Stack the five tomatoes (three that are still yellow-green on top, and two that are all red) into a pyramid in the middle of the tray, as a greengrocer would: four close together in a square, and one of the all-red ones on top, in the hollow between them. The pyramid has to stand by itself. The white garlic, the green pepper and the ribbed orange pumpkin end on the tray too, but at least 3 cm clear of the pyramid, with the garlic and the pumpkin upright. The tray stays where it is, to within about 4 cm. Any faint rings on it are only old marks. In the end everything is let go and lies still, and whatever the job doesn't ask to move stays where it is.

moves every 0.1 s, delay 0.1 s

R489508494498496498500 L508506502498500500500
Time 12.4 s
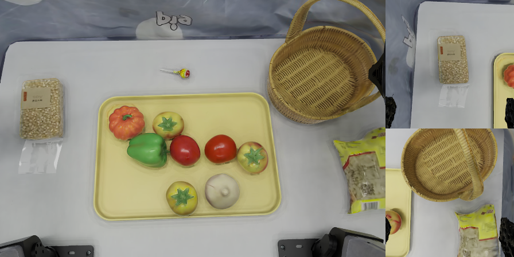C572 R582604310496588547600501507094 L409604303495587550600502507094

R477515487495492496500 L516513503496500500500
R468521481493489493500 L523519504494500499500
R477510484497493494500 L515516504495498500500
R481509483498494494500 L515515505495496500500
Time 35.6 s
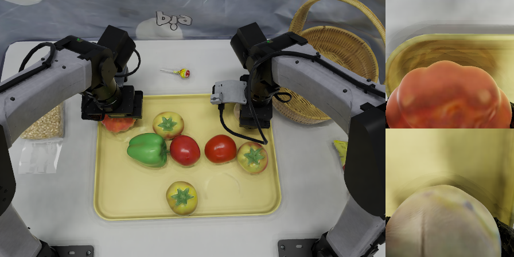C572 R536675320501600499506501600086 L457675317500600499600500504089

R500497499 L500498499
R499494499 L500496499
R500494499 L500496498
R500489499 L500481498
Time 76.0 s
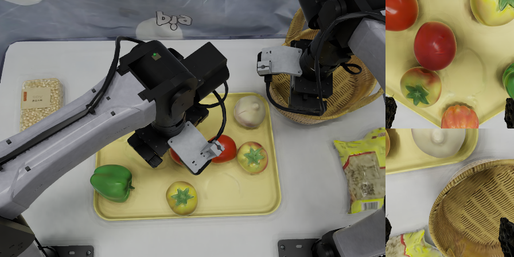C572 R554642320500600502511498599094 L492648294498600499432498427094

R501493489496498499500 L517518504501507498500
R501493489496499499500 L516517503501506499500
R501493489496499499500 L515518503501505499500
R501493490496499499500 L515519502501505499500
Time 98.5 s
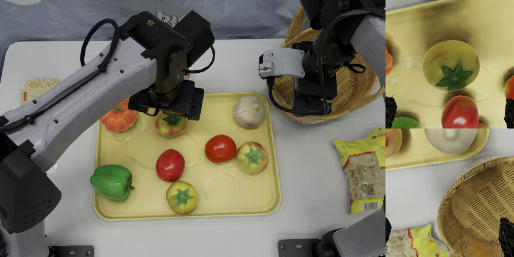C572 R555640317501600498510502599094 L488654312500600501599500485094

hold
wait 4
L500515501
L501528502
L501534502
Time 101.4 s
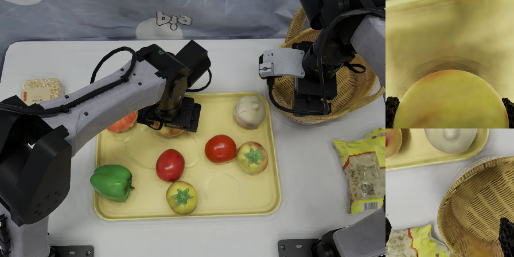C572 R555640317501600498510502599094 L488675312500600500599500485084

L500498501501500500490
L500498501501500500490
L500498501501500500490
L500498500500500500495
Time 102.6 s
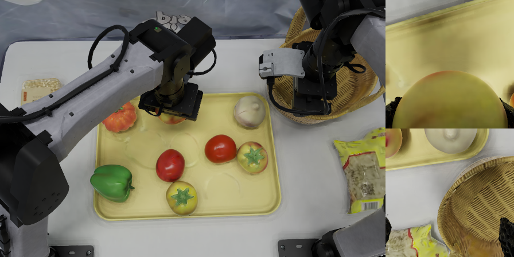C572 R555640317501600498510502599094 L490660314500600501597500476075

L495481478500515501500
L498493483500511501500
L498499486500509500500
L502497491502507499500
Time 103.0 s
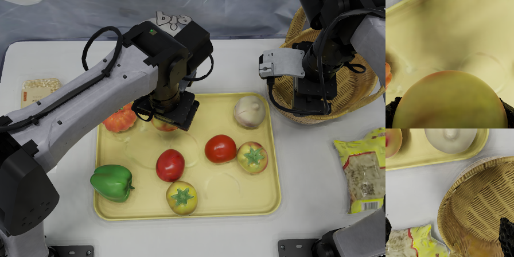C572 R555640317501600498510502599094 L487659309498600498593501464075

L504494495503506497500
L506492497504505496500
L507492498505505496500
L506492497505505496500
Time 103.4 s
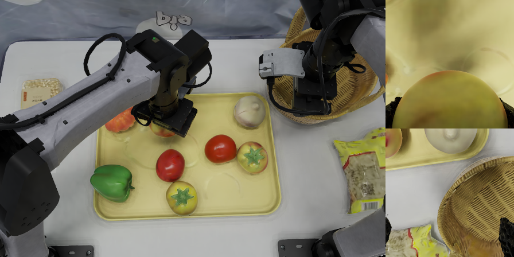C572 R555640317501600498510502599094 L486663307496600496592502460075

L507488498505505496500
L507485499505504496500
L508482499505503496500
L507482498504502497500
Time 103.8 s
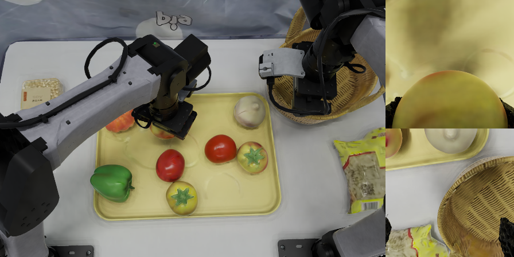C572 R555640317501600498510502599094 L486665307497600496591501458075

L506482498504502497500
L506482498504502497500
L506482498504502497500
L506482498504502497500
L506482497504502497500
L506483498504502497500
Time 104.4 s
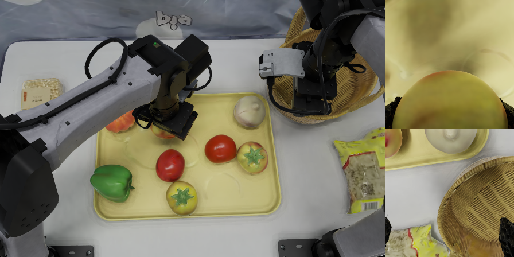C572 R555640317501600498510502599094 L487663307498600498590501457075

L503487499503501498500
L501493500
L501495500
L501495500
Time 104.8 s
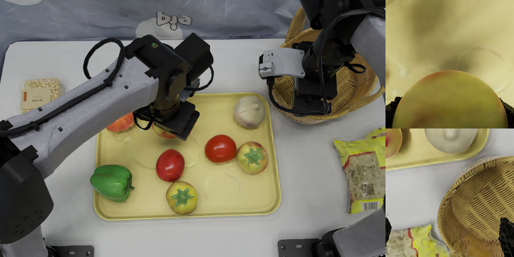C572 R555640317501600498510502599094 L488661306499600499590501456075

L501494500
L501494500
L501495500
L501495500
L501495500
L501495500
L501495500
L501495500
L500495501
L500496501
L500497501
L499498501
L499498501
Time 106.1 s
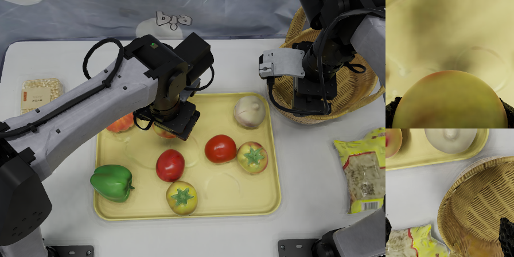C572 R555640317501600498510502599094 L488661306500600500590500456075

L499507499
L499515497
L499520496
L500517497
L502515501
L502514503
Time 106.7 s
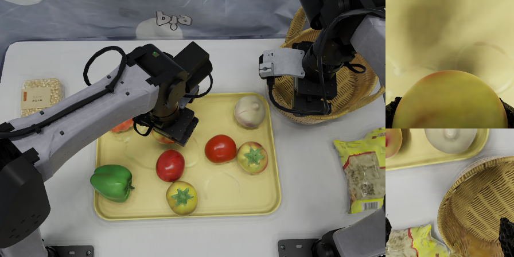C572 R555640317501600498510502599094 L488664304499600499589501455075

L500516502
L500516502
L500516502
L500516502
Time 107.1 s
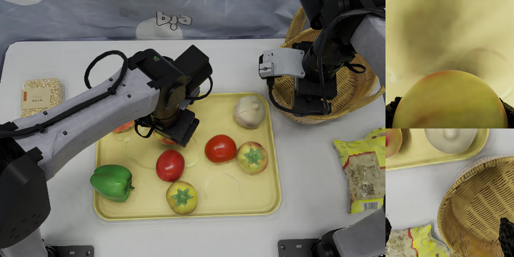C572 R555640317501600498510502599094 L488667305500600500589500455075

L499518501
L498517501
L498514500
L498512501
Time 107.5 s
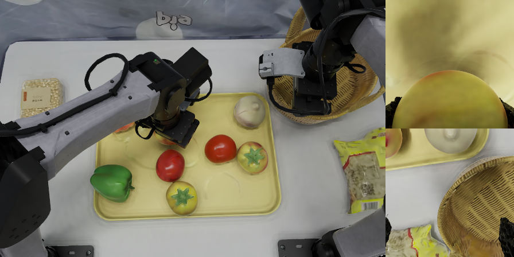C572 R555640317501600498510502599094 L488668305501600501589500455075

L497512500
L497512499
L497512499
L497512499
L497512499
L497512499
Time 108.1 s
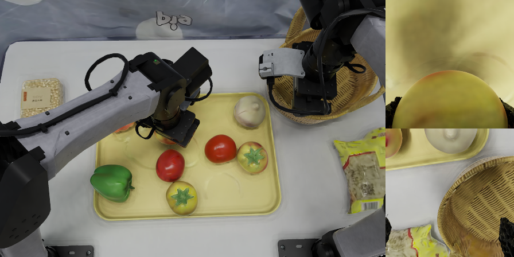C572 R555640317501600498510502599094 L489669305501600501589500455075

L497511499
L497510500
L498508501
L498507501
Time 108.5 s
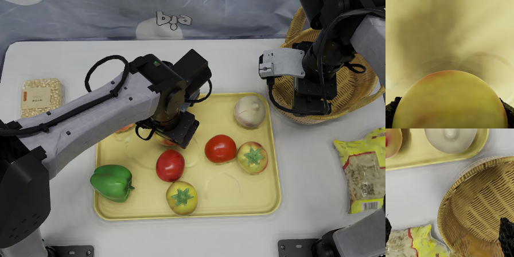C572 R555640317501600498510502599094 L488670305501600501589500455075

L498507500
L498506500
L498506500
L498506500
L498506500
L498505500
L498503500
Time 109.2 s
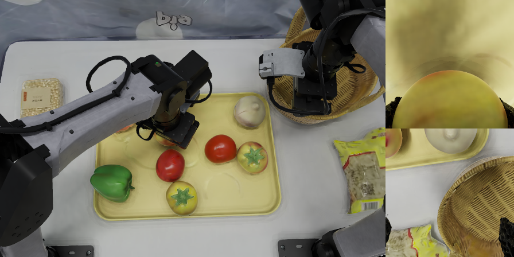C572 R555640317501600498510502599094 L488671305500600500589500455075

hold
hold
hold
hold
hold
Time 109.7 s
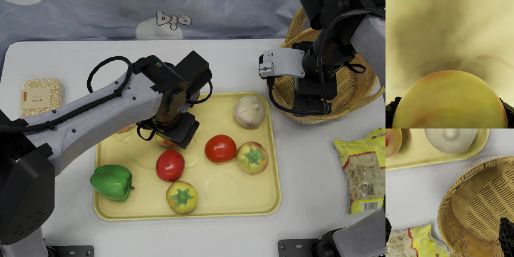C572 R555640317501600498510502599094 L488671305500600500590501455075

hold
L500503499
L500506498
L500507498
L501506499
L502504500
L502504500
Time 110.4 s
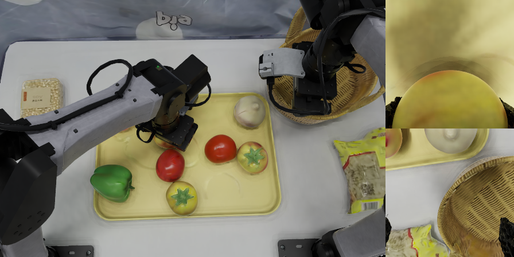C572 R555640317501600498510502599094 L487673304499600500590501456075

L502503500
L502502500
L501501500500500500520
L501501499500500500520
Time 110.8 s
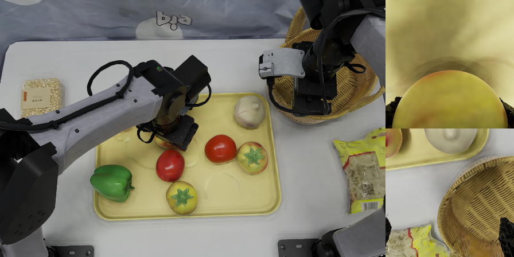C572 R555640317501600498510502599094 L488674304499600500590501456081

L501500499500500500513
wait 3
L501485499
L501470499
L501457500
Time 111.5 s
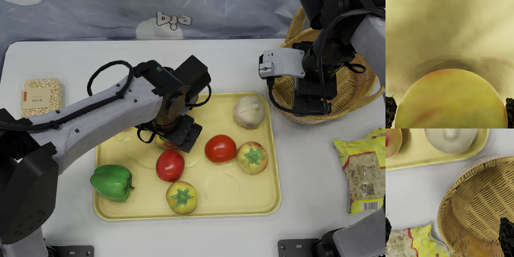C572 R555640317501600498510502599094 L488674304499600500590501456094

R495500497500498500500 L500445499
R490501495 L497440496
R487501492500496500500 L492440492
R481502488500495500500 L483439488
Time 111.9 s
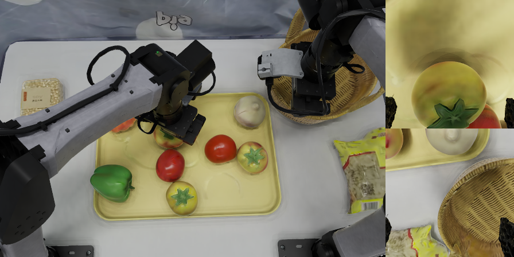C572 R553641316501600497507502600094 L489662307499600501590501456094

R477502486501494500500 L476438485
R475500486502494501500 L471440484
R472500486503494501500 L463448484
R469501486503494501500 L455457484
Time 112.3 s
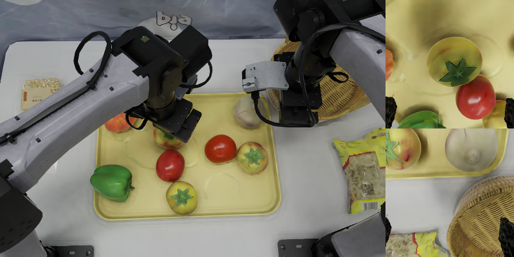C572 R546642311502600496499504600094 L485650304499600501590501457094

R468502487503494501500 L451465483
R467503486503493501500 L448476479498503500500
R466503486503494501500 L449484478498504500500
R466503485503494502500 L450488478498504500500
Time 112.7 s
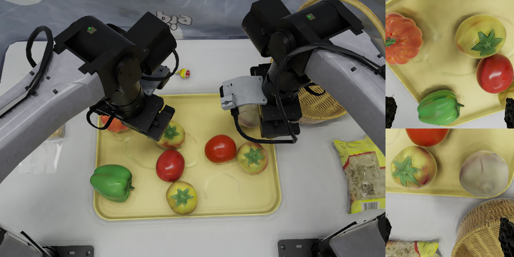C572 R537643305503600496490504599094 L473644301500600501591501458094

R466505486503494502500 L452488479499504499500
R468509486502494502500 L454487480500504499500
R469510487502494502500 L455488480500504498500
R472515490502495502500 L455489480500504498500
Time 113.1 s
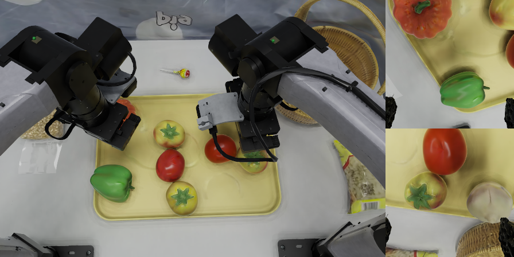C572 R526645299503600497479504598094 L456643296499600500591501459094

R476519493502495502500 L455490480500505498500
R480522495502496501500 L459491480500505499500
R484518499502497501500 L471491483500506499500
R487515502 L477491483500506499500
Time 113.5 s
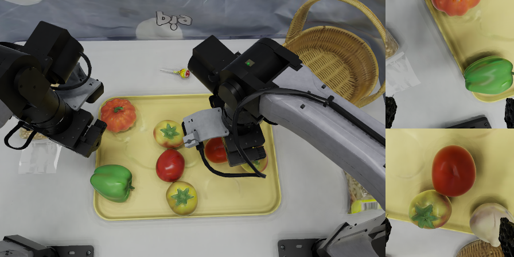C572 R522648295503600498473503596094 L444643293499600501592501460094

R490514504 L478492484499505499500
R493515503 L477492483499504499500
R493514502 L480492484499504499500
R493513502 L484492484499504499500
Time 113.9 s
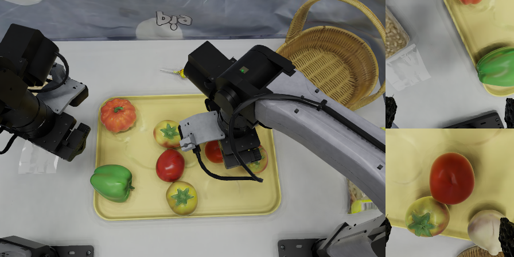C572 R520651295502600499472502596094 L437643292499600501591501458094

R493512502 L487492484499504499500
R494513502 L488492485499503499500
R494513501 L489492485499503499500
R494513501 L489493485499503498500
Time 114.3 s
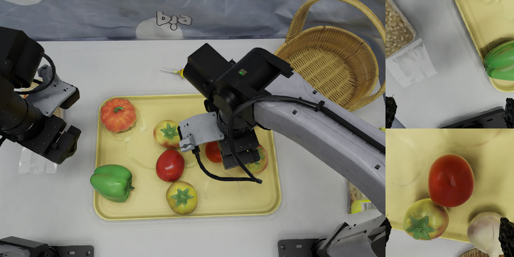C572 R520652295501600499472501596094 L434642291499600501590501457094

R494512501 L489493485499503498500
R495512501 L493493485499502498500
R495511501 L497492486
R495510501 L499493487
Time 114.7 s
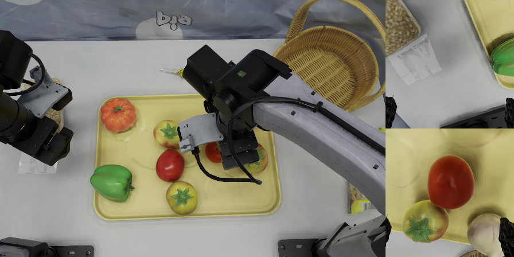C572 R520652295501600499472501596094 L431642290499600501590501457094

R495509501 L499493487
R495509501 L499493487
R495509501 L499493487
R495509501 L499492488
R496509501 L499492488
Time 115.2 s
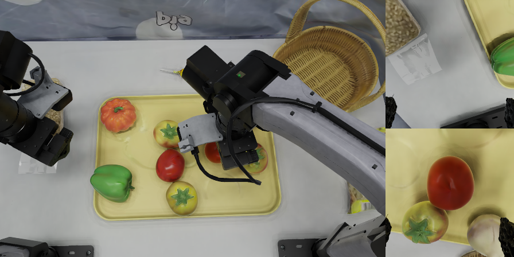C572 R519653295501600499472501596094 L431642290499600501590501457094

R498507501 L499493489
R499503501 L499495491
L500495492
L500495493
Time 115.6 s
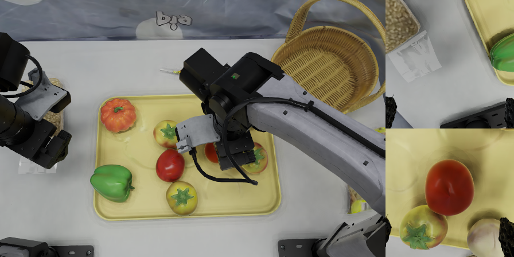C572 R519654295502600499473501596094 L431642289499600501590501456094

L500495493
L500495493
L500495493
L500495493
L500496494
L501497496
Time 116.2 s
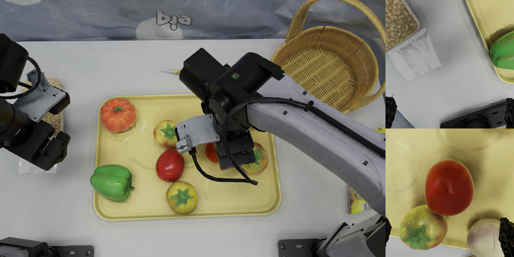C572 R519655295501600499473501596094 L430641288499600501590501456094

L501498498
L502499499
L502499500
L502499500
